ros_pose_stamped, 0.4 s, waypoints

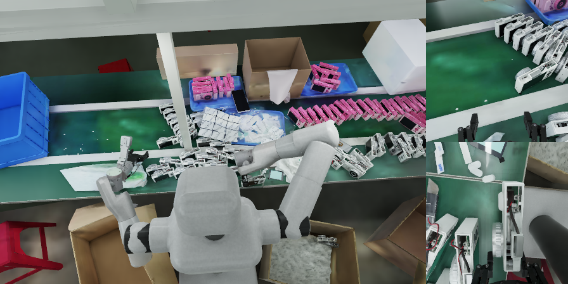R 290 -164 60, 0 -7 -100, -100 -10 1, 37. L 463 346 119, 79 -18 -59, -23 -97 -2, 70. Camera -134 3 1216, 49 -3 -87, -9 -100 -2
right_pose: {position: {x: 0.2903, y: -0.1639, z: 0.0598}, orientation: {x: 0.741, y: -0.671, z: 0.024, w: 0.025}}
right_gripper: {position: 0.0373}
left_pose: {position: {x: 0.4626, y: 0.3458, z: 0.1189}, orientation: {x: 0.884, y: -0.111, z: 0.451, w: 0.043}}
left_gripper: {position: 0.0700}

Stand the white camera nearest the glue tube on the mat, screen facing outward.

right_pose: {position: {x: 0.2903, y: -0.1639, z: 0.0538}, orientation: {x: 0.738, y: -0.675, z: 0.025, w: 0.020}}
right_gripper: {position: 0.0000}
